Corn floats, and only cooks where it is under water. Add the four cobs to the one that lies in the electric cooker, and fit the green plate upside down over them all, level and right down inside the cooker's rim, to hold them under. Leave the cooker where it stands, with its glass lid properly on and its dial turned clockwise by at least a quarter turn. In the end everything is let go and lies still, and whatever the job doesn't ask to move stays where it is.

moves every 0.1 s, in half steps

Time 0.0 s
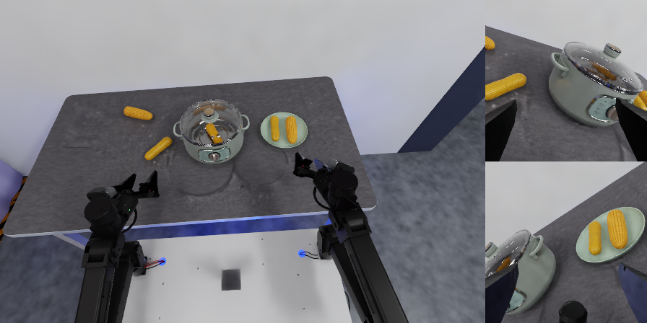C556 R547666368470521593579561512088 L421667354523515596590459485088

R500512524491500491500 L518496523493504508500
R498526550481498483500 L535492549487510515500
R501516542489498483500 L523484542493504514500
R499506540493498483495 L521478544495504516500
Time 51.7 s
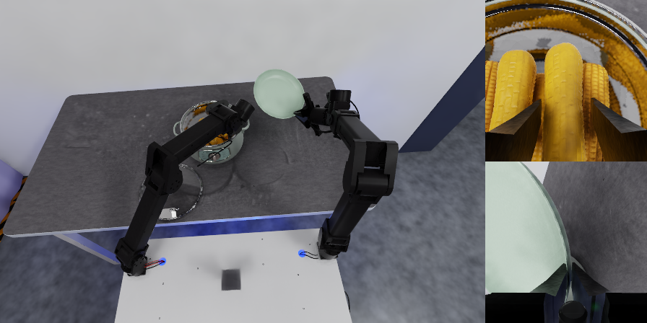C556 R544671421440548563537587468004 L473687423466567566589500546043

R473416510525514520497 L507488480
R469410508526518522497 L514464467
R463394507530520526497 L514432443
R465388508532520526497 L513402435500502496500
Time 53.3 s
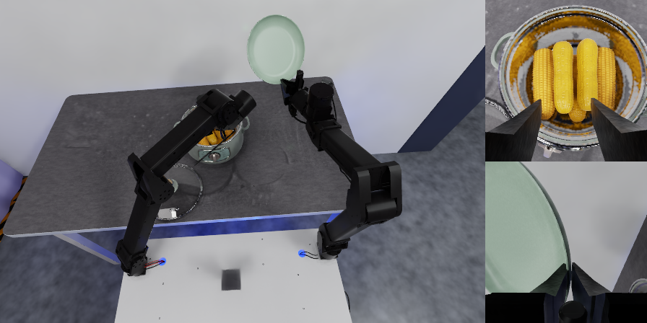C556 R529636423453503588500600497004 L472660399468573561590503544043

R500492500 L498494502
hold
hold
hold
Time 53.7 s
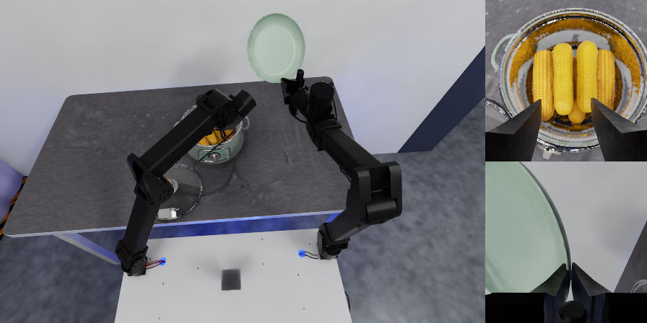C556 R529636423453502588500600497004 L472659400468572561590502544043

hold
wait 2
R498500500519500463497 L481512481498508500500
R500500500537500427497 L463524461498516500500
R500500500533498434497 L474512474500516496500
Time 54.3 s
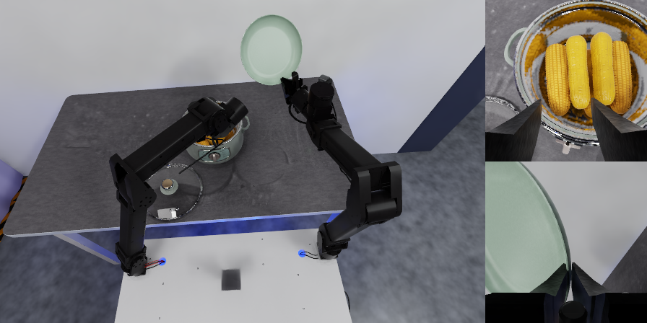C556 R529635423453502588525596511004 L466662395469572562591504541043

R500502500530498442497 L480514476500518494509
R500504500530500440497 L471530464496522498509
R500504500535500432497 L463530453496524498505
R500504500524500450497 L478516470498518496500
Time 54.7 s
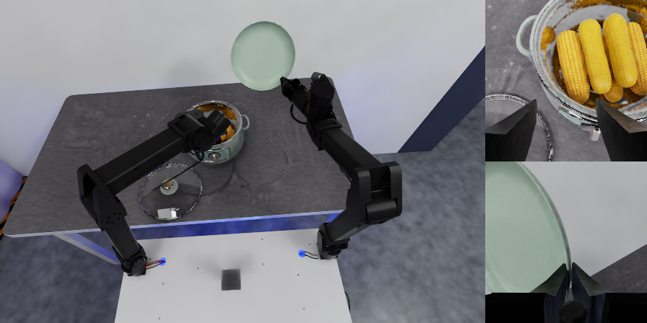C556 R529634424453502588558576529004 L459666387477573564595503531052

R500504500524500450497 L480518472498520496505
R500506500528500442497 L469528462496524498505
R500504500533500434497 L461528455496526498500
R498504500524500452497 L480516470498520498500
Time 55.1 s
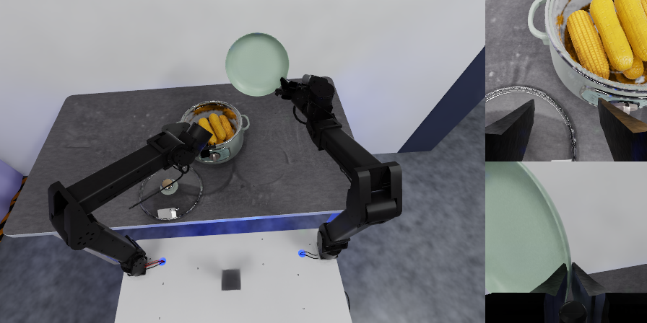C556 R529634423453503588579545540004 L451671379484574565598503520056

R500504500524500452497 L480518470498520498506
R498504500528500444497 L471526460498524498506
R498504500533500434497 L461528453496526498500
R498504500524500452497 L480516470498520496500
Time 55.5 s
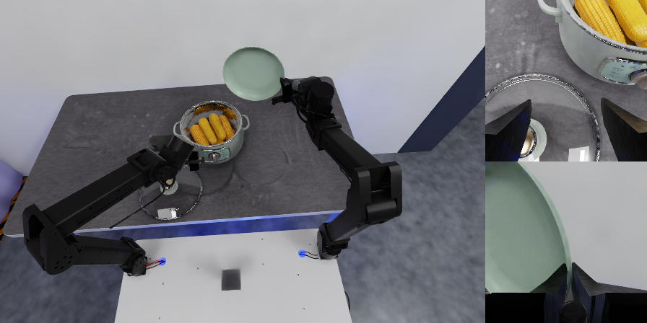C556 R529634423453503588588507546004 L443676372492575565600503509062

R500504498524500452497 L480518470498520496505
R500504498526500444497 L471524462498524498505
R500504500531500436497 L463528453496528498500
R498508500521500453497 L480516468498522498500
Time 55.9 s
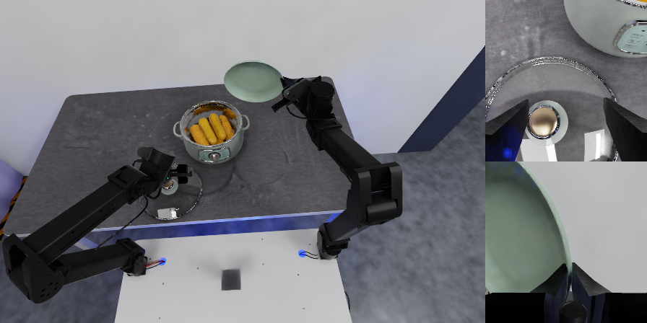C556 R529633423454503589584468545004 L436681364500577564600502498066

R498508500522500451497 L480516468498522498506
R498508500528500442497 L471522460498524498506
R500508500533500432497 L463528451498528498500
R500508500521500453497 L482518467498522498500
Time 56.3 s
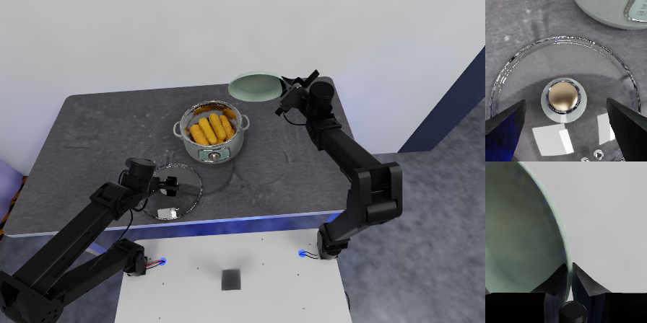C556 R528633423454502589565433536004 L428685357507577563599502487072

R500510500528502440497 L488514471498522498500
R500510500540502417497 L480516468498522498500
R500510500550502397497 L488512475498518498500
R502510500552502391497 L505504488500514498500
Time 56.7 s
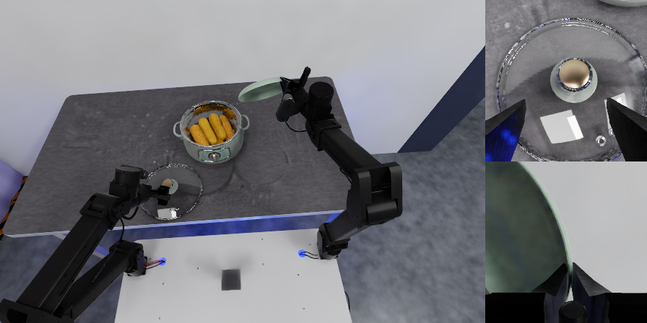C556 R528633423454502589520403512004 L424688352512578561598501480072

R472508496533502430497 L512496499500510496500
R442506492512502471497 L510496501502506496500
R425506489 L510494501502506496500
R428506493 L510494501502506496500
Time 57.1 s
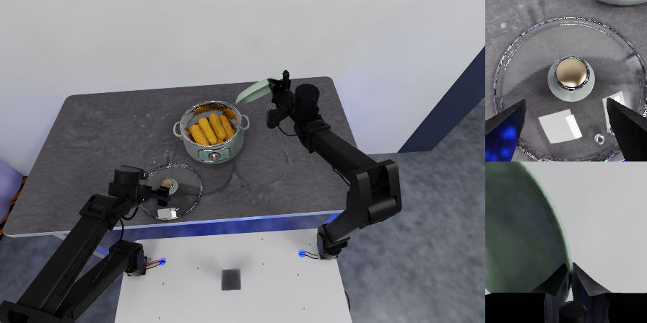C556 R516633420453502588498400501004 L424688352513578561597501478072

R434506495 L508496501
R434506493 L506496502
R430504493 L502496502
R430506493
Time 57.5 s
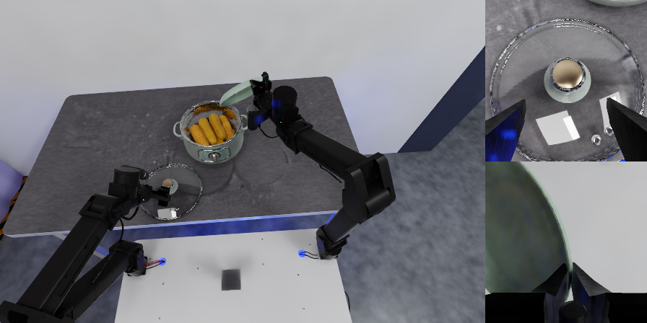C556 R501632418454502589498400501004 L425688352515578561597500476072

R430508493
R430506491
R430506491
R430506493
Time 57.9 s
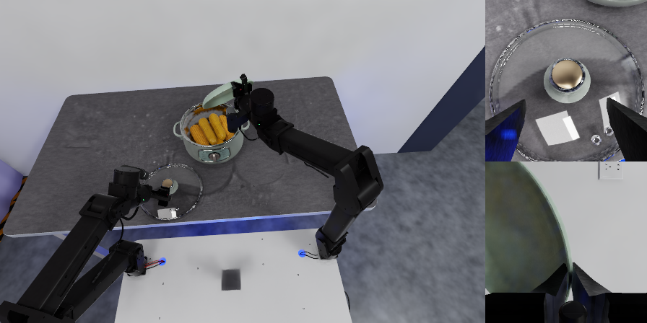C556 R487632416454502589498400500004 L425688352515578561597500476072

R430508493
R430508493
R432520493
R434532495
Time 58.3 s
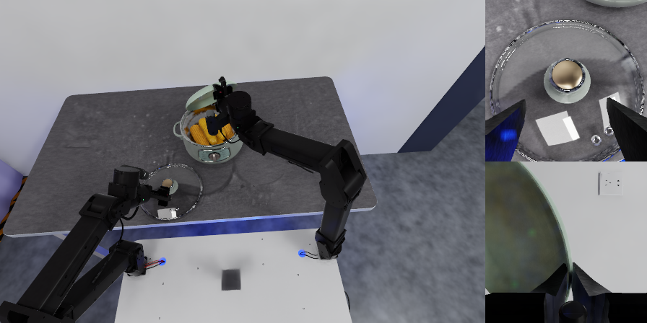C556 R472633414454502589497400501004 L425688352515578561597500476072

R448532498
R472544502
R492550505
R500550506
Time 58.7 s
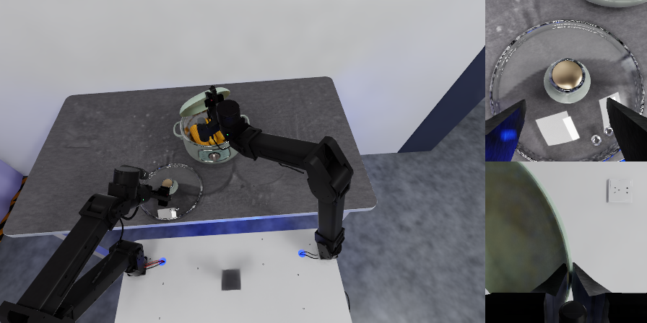C556 R467641414454503589496400501004 L425688352515578561597500476072

R500548504
R500538502
R502538502
R502534500
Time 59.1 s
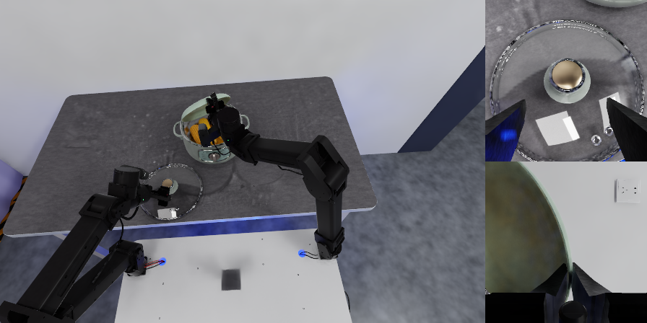C556 R467647414454502589497400501004 L425688352515578561597500476072

R502528500
R502526500
R502526500
R502526500
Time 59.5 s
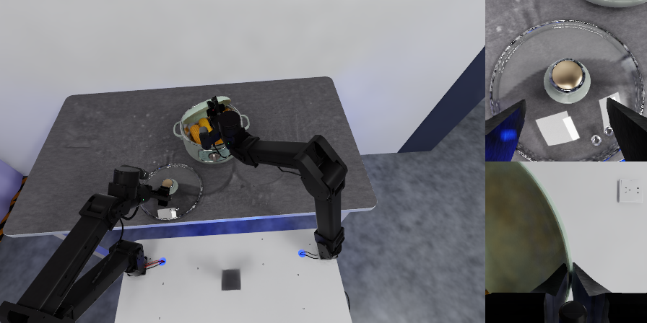C556 R467650414454502589497400501004 L425688352515578561597500476072

R502526500
R500522500
R500518500
R502514500
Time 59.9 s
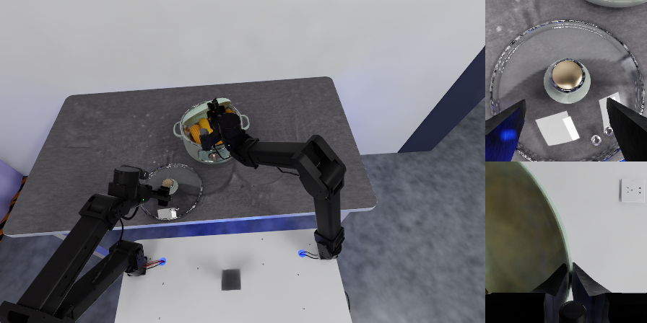C556 R467651414454502589497400501004 L425688352515578561597500476072

R502512500
R502514500
R502512500
R500510500
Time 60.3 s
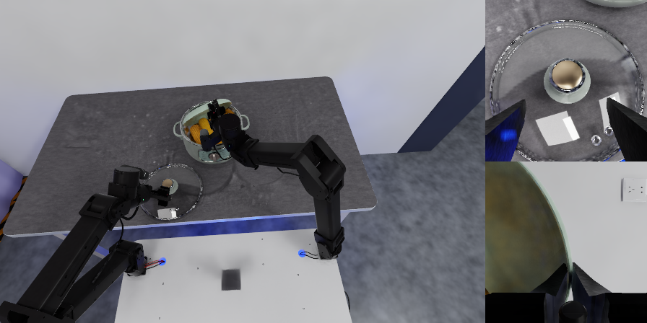C556 R467652414455502589497400501004 L425688352515578561597500476072

R500506500
hold
hold
hold
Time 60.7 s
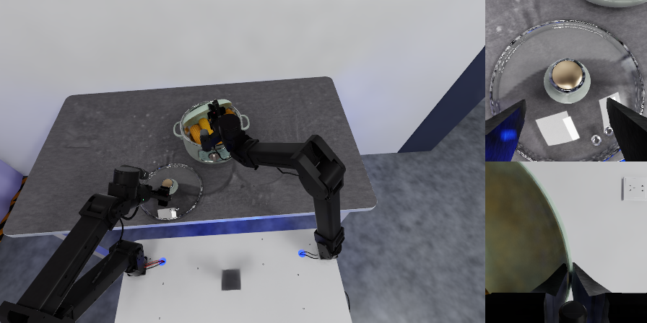C556 R467653414455502589498400502004 L425688352515578561597500476072

hold
R500502498496498498519 L505524516
R500502496492498495519 L508548533
R505508488483500491534 L511562545500500500496
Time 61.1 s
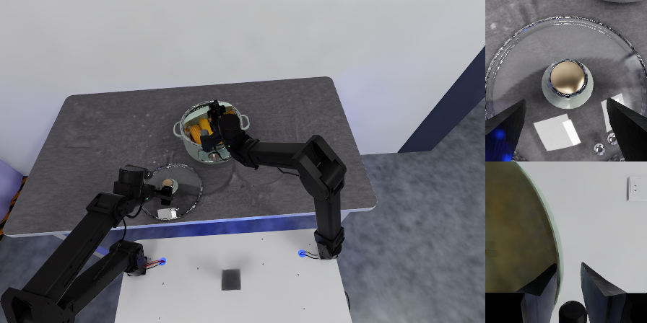C556 R468654413455507589495400505026 L426694355515579560597500476071

R507512484473500486522 L512558551
R505508488481500491511 L510532535
R509524487477500488512 L506522527
R509536483471500484511 L506526525
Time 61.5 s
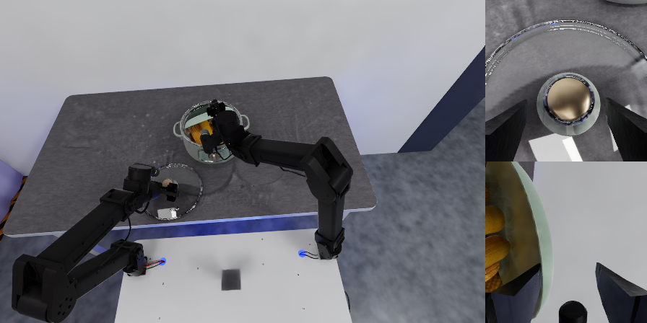C556 R469657411456523587488403520050 L427701362515578560597500476069

R509544481467500484507 L505524516
R509552481467498484500 L503512510
R509558481467498484500 L502504504
R509558481467498484500 L502506500
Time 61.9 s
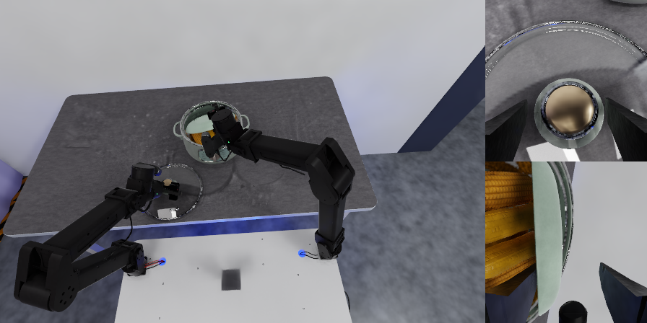C556 R471666407460543581479410538054 L428703364515578561597500476069

R514550473469500486500 L500506498
R521542463471500486500 L500504498
R523520454479498488500 L500504498500500500460
R522500449486498493500 L500506498500500502460
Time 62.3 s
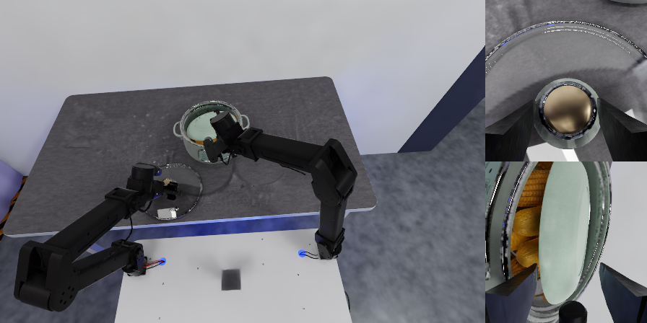C556 R475671401465557574473418551054 L428703364516577561597499476052

R510478471482498493500 L500504498500498502460
R500466494477500488500 L496508494498498502460
R482474525479500490500 L496508494496498502460
R471498542483498491500 L498508494496500502460
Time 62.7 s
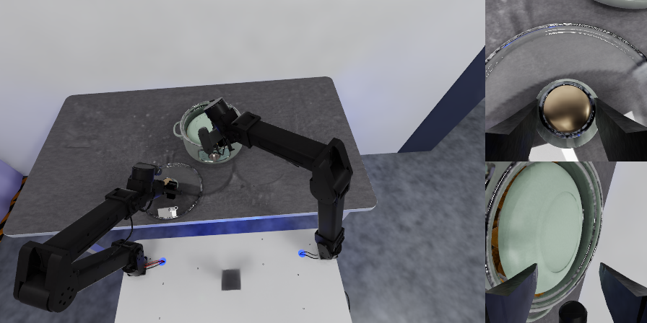C556 R472664403467565569470424558054 L428702364515576563597500476048

R478514532487498491500 L498508494496500502460
R480524527487498491500 L498506494
R477532534484498493500 L498504496
R491550519484498493500 L498500496
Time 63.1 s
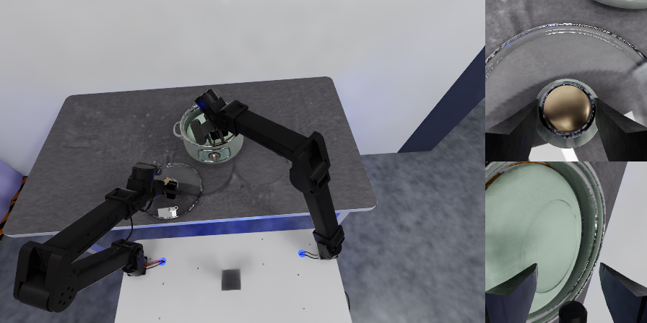C556 R467668410470570564467429563054 L428702364515577562597500476048

R506556494488498493500 L498492496
R505544486492496497500 L498476496
R498532494 L498460498
R498536494 L500438506502500498460
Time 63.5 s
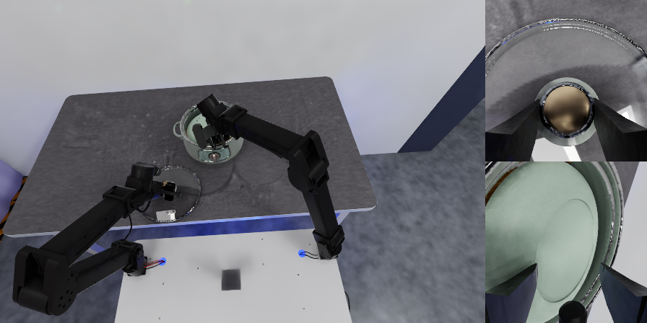C556 R467674411470571564468430563054 L427701360513582556597500477045

R501544492494496498500 L503414518510502497460
R505542488492498493500 L496396532516504495460
R507540486489496491500 L491388539519506493490
R507538484489496491500 L489396537518506495490
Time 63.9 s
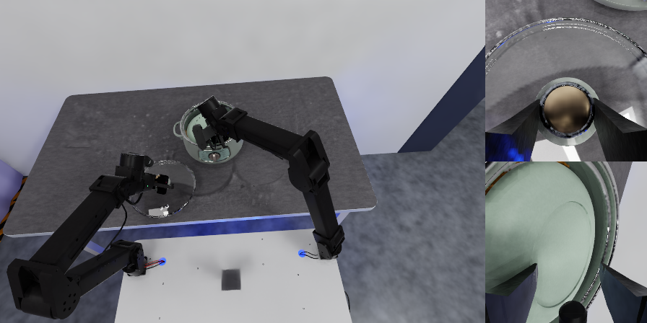C556 R466674411469569566469427561054 L424689361513583554597500477045

R507536484489496491500 L489400537518508495490
R507536484487496491500 L489398537516510495490
R507536484487496491500 L489400539518510495490
R507534486489496491500 L493400540518510495490
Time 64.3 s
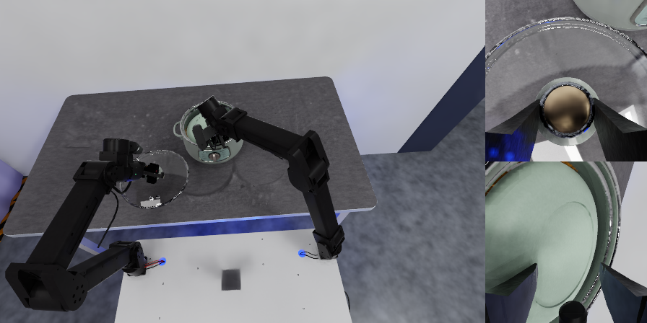C556 R467674411469569565469428562054 L420676364515583554597499474045

R507530486490496493500 L493406540518510497490
R505528488490498493500 L497412538518510497490
R505528488490498493500 L499422536518508495490
R505526488490498493500 L504442530518506495490
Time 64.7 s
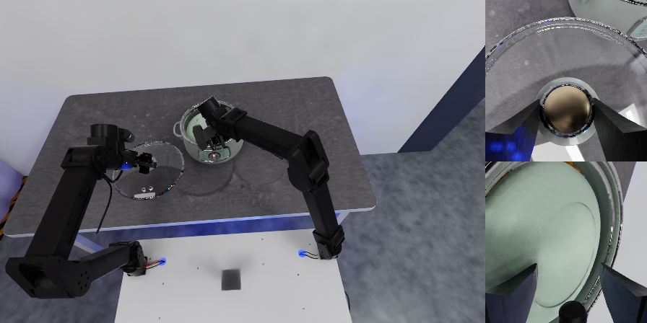C556 R467675411469570565468428562054 L418668367517583553596499472045

R505526488490498493500 L504446528518506495490
R505526488490498495500 L502442530518506497490
R505526488492498495500 L504438532520506497490
R505526488492498495500 L504442530520506495490
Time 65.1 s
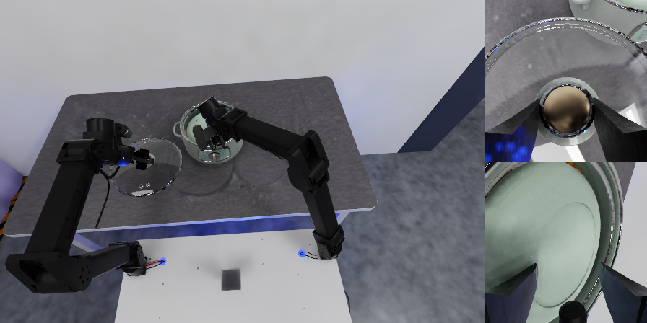C556 R467675411469570565468428562054 L417664368517583553596499471045

R505526488490498493500 L504446528520506495490
R505526488490498493500 L504448528520506495490
R505526488490498493500 L506446531520506495490
R505526488490498495500 L506448529520506497490
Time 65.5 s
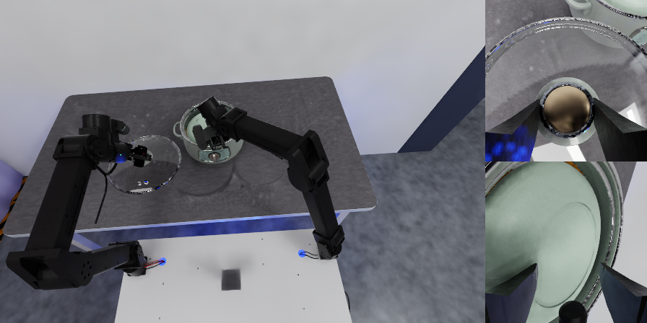C556 R467675411469570565468428562054 L416662369518583552596498470045

R505526488492498495500 L506452527520506497490
R505526488492498495500 L506458525520506497490
R505526488490498493500 L508460525518504495490
R505526488490498493500 L508460525520504495490
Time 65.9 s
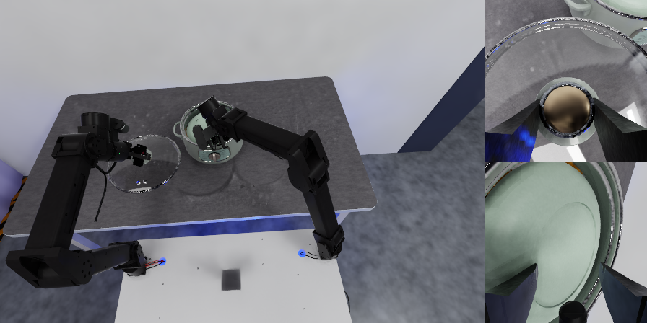C556 R467675411469570565468428562054 L416661369518583552595498470045

R505526488490498493500 L508460525520504495490
R505526488490498495500 L508460525520504495490
R505526488490498495500 L507466521516504497490
R505526488492498495500 L503478512510502499490
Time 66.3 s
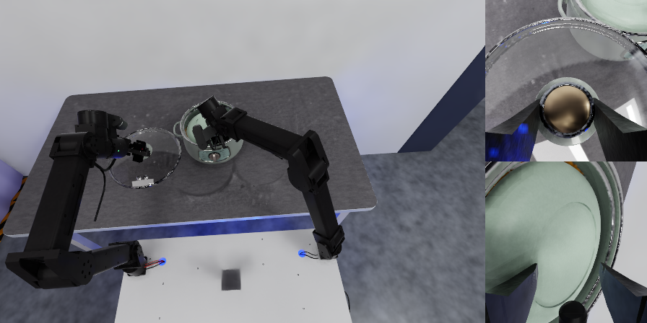C556 R467675411469570565468428562054 L417657372520579557595499468045

R505526488492498495500 L502490506
R505526488490498493500 L500496504
R505526488490498493500 L500496502
R505526488490498493500
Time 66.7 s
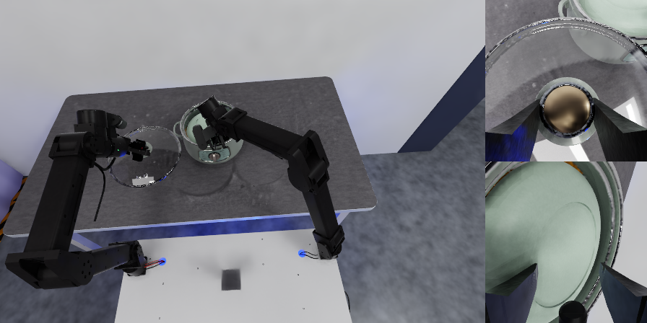C556 R467675411469570565468428562054 L417656372520579558595499468045

R505526488490498495500
R505526488492498495500
R505526488492498495500
R505526488490498493500
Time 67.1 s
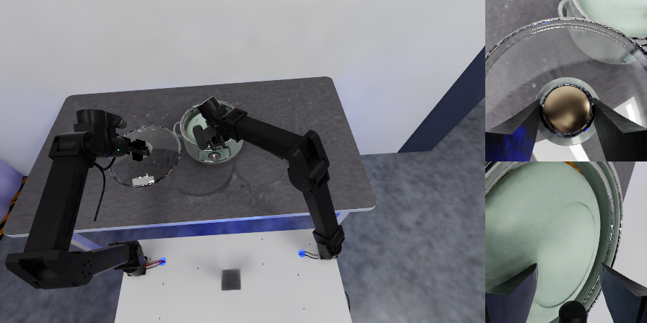C556 R467675411469570565468428562054 L417656372520578559595499468045

R505500488490498493500
R507476486490498493500
R520444473492498495500
R529414466
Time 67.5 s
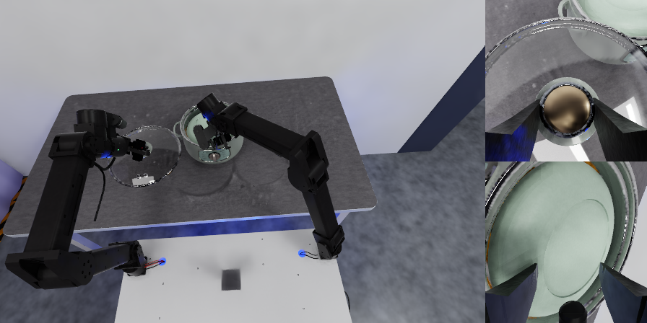C556 R470673407473577558463436567054 L417656372520578559595499468045

R528400468506500506500
R524398474509502509500
R513432489510502507500
R504458500510502507500
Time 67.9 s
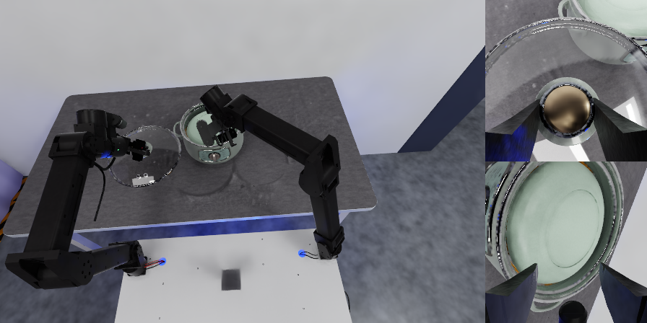C556 R474663401473577557462437568054 L417656372520578559595499468045

R497468508510502507500
R497466510509502509500
R495464512511502509500
R495464512511502509500
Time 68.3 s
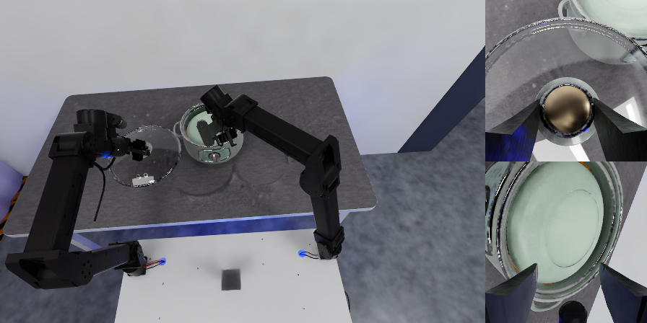C556 R474662401472576558463435567054 L417656372520578559595499468045

R497470510510502507500
R500482506506502502500
R500490504
R500494502
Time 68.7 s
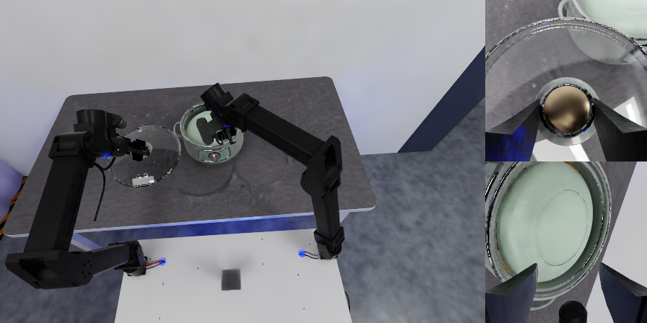C556 R474659402470574560465433565054 L417656372520578559595499468045

hold
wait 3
R498500494501510514500
R497500488500518528500
R495500488499524536493
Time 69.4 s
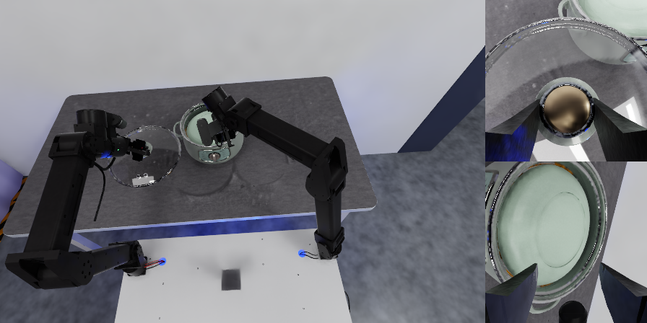C556 R474659400467571563476430567053 L417656372520578559595499468045

R495498490501526538493
R497500488501528538491
R497500486501528538495
R497504486499528538493
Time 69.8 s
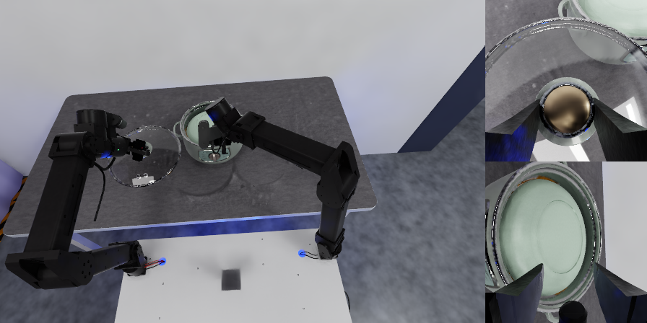C556 R473659397463562569504427568042 L417656372520578559595499468045

R497508484501526538495
R497516480501526540494
R496520478501528540500
R497518482501528540500
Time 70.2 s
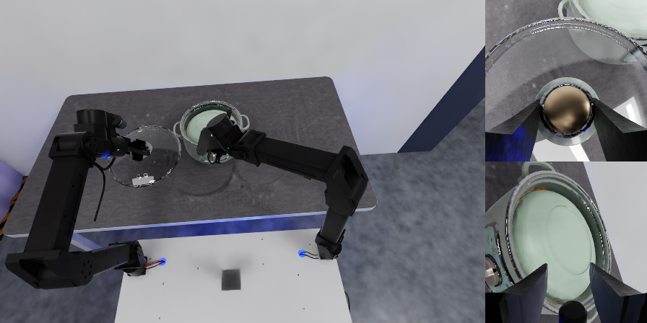C556 R473663393462554575531431565036 L417656372520578559595499468045

R499516484501528540500
R499518484501528540500 L520500522
R499520482501528540500 L543502541
R501520484502526534500 L554502554500502500490
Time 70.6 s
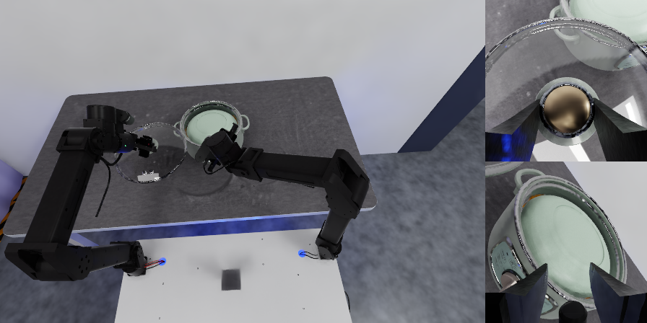C556 R473668388463545581555440558036 L423656377522579558594499465045

R503516488502522530500 L550502556
R501516488502520528500 L546502555
R501522488502520526500 L546502555500496502490
R501524486502520526500 L546502555
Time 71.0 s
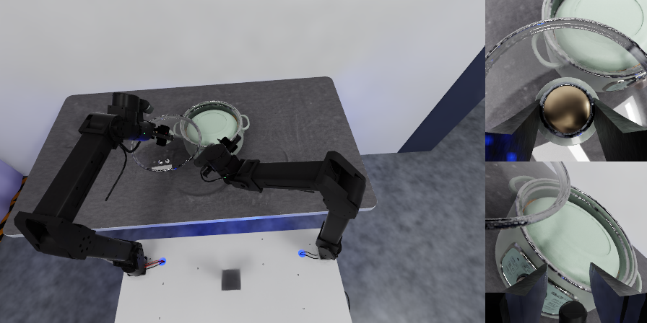C556 R472671385466538586571450550036 L434657387523579557593499463045

R505526486500520526500 L546502555498498502490
R505526484500520526500 L546502555
R503526484500520526500 L546504555
R503526484502520526500 L546506553498496502490
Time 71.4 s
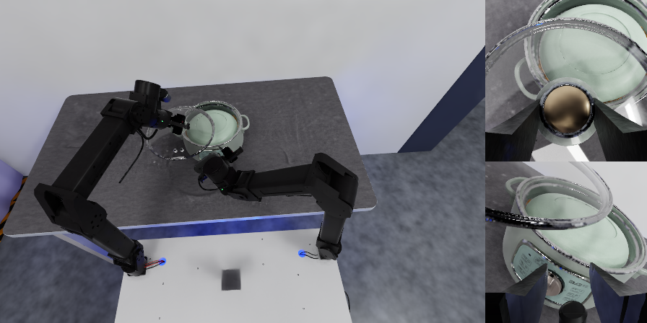C556 R472676382470533590583462541036 L445656397524579556592499462045

R505526484502520526500 L546504553
R505528484500520526500 L546504553498498504490
R505528484500520526500 L546506551
R507528484500520524500 L543510549
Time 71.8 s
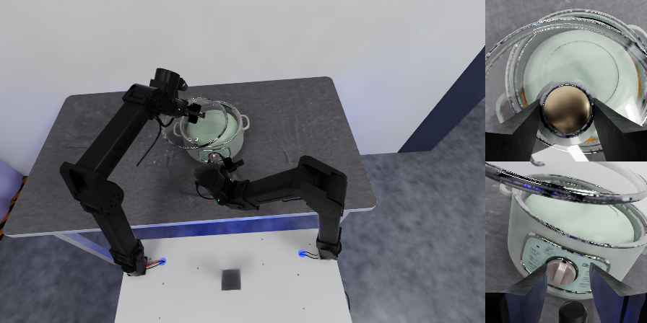C556 R472681379475528593592476532036 L456656408526579555592498460045

R507524486501518520500 L535510541498496504490
R507520488501516518500 L526510534
R509518491501514514500 L518508527498496504490
R509516493501510510500 L510508523498496504490
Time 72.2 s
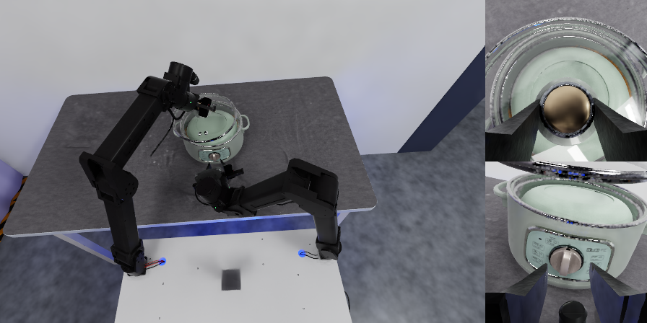C556 R472684376480526594596486524036 L462656414527579555591498459045

R509516493501510510500 L507510519498496506490
R507516492501510510500 L507510515498496506490
R507516492501510508500 L505510512498496504490
R508516495501510508500 L505510512498496504490
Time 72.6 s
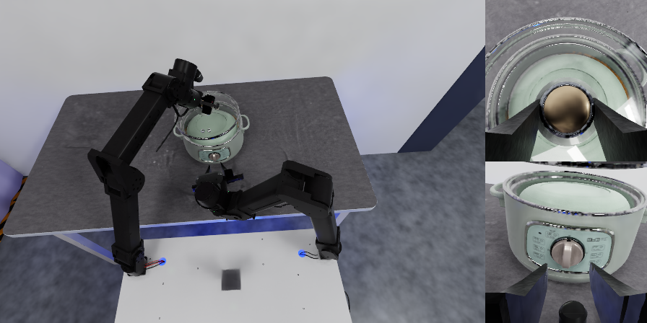C556 R472686375482524595598493520036 L465657417526580554591498458045

R508514495501510508500 L503508512498496504490
R507514492499510508500 L503510512498496504490
R506512494500508506500 L501510508498494504490
R508508499 L500510506498494504490
